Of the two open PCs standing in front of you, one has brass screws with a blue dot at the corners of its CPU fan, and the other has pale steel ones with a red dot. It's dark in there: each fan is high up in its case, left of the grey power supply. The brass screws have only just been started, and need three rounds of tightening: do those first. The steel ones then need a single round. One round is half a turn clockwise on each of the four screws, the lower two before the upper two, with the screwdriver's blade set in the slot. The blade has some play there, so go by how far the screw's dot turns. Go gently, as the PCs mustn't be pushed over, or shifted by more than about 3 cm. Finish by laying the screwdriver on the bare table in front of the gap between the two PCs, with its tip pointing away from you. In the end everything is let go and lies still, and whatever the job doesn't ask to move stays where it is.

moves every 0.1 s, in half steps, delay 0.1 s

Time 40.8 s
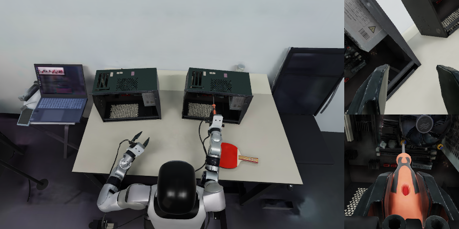C556 R561720406511503599599511489022e547729317 L470731374554501584569557456044e436724293

R494498498508496576490
R494498498508496576490
R494496498508496576490
R494496496508498576490
R494498496507498562490
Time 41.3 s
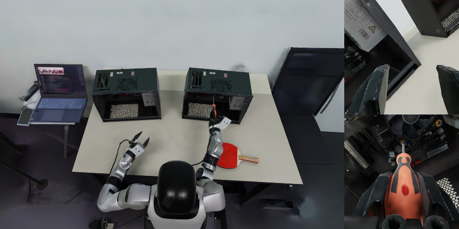C556 R562720406510503599575566490022e541728319 L470731374554501584569557456044e436724293

R494496498506498548490
R496494500504498524490
R494494500503498508490
R494494500
R494492500
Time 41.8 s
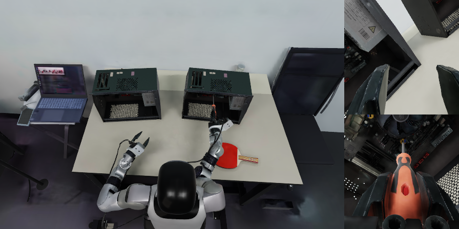C556 R562720405509503600559581492022e539727320 L470731374554501584569557456044e436724293

R492492501
R492492501
R494492500
R494494500
R496496500
R496496500
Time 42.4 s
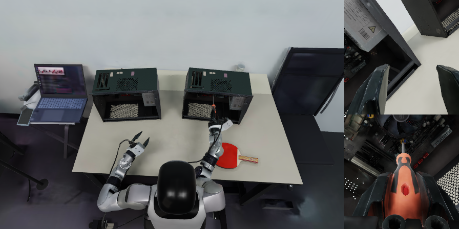C556 R562720405510504599560580491022e539728320 L470731374554501584569557456044e436724293

R496496500
R496496500
R496496500
R496496500
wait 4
R498498494499498486490
R497498488498498472490
R495500486497500468490
R505504486496504470490
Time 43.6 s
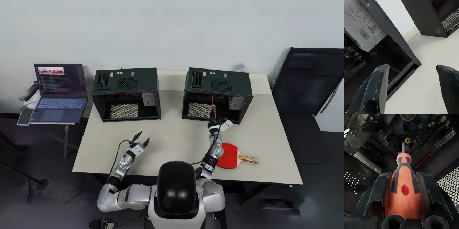C556 R560719404507503600569573493022e541729318 L470731374554501584569557456044e436724293

R507504487494504446490
R507502489492504420490
R513502491492504398490
R513500493491504390490
R519502492491504382490
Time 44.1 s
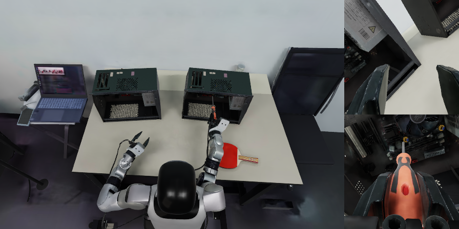C556 R561720402508503600597523492022e547731314 L470731374554501584569557456044e436724293

R521502492490504380490
R529504492492506376490
R534506493492506374490
R540504495492506372490
R546504494492506372490
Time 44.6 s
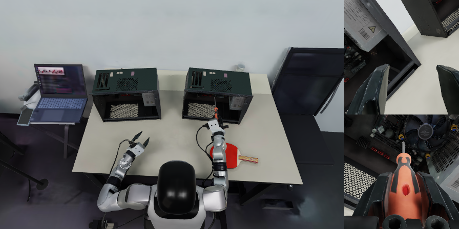C556 R565722400507503600575434497022e562729310 L470731374554501584569557456044e436724293

R548502496494506372490
R550500496496506372490
R550498498496506374490
R548490500498504376490
R546486502498504380490
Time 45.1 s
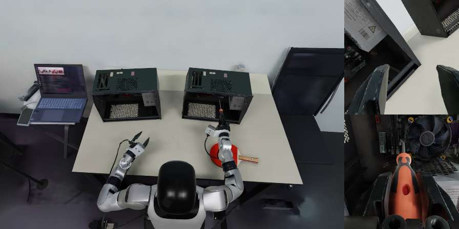C556 R573725399507504600488401505022e573721308 L470731374554501584569557456044e436724293

R544484504499504382490
R541482505499504390490
R539480505501504394490
R533480507505506431490
R529478510507506465490
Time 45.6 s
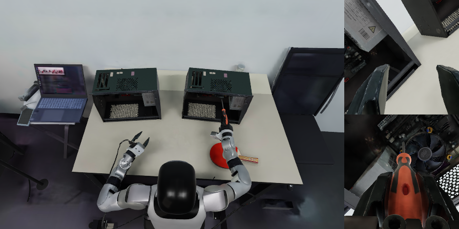C556 R577726400506505600422438508022e577714310 L470731374554501584569557456044e436724293

R527476508507506489490
R524472504508506495490
R520472502510504497490
R522470502510504499490
R522470502510504499490
